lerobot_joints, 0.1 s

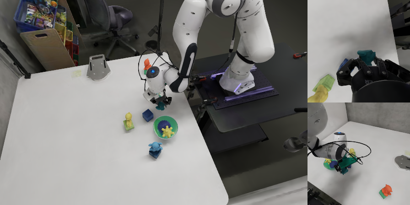R joints -19 37 15 -129 -22 152 -48, 463 -4 79, -20 0 -98, -88 45 18, 49. Camera 679 550 1040, -15 -52 -84, -96 27 0
{"j1.pos": -18.7, "j2.pos": 36.8, "j3.pos": 14.9, "j4.pos": -129.1, "j5.pos": -22.1, "j6.pos": 151.8, "j7.pos": -47.7, "grip.pos": 55}

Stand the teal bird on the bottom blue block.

{"j1.pos": -34.5, "j2.pos": 39.0, "j3.pos": 27.1, "j4.pos": -128.3, "j5.pos": -13.3, "j6.pos": 152.1, "j7.pos": -66.8, "grip.pos": 11}
